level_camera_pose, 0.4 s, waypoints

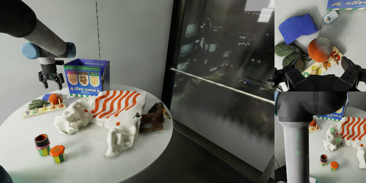R -493 404 840, 0 100 -1, 99 0 -16, 85. Camera 518, 2 44 90, 100 -4 0
R377601460500600499599500484085

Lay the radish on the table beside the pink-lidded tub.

R377621461500600499599500483085
